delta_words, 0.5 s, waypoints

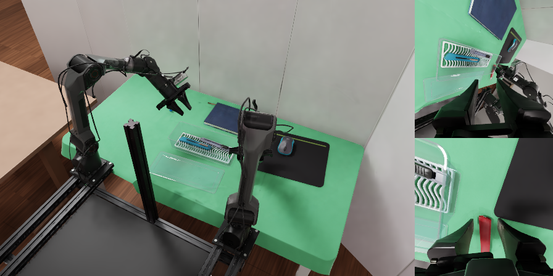R 165 1019 842, 1 100 2, 100 -1 -8, 48. L -89 873 1000, 63 73 -26, 77 -64 8, 35. Camera 1054, 0 72 69, 100 0 0

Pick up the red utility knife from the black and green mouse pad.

R left 1 down 17 near 5 tipnear 1 open 1 L right 0 open 1
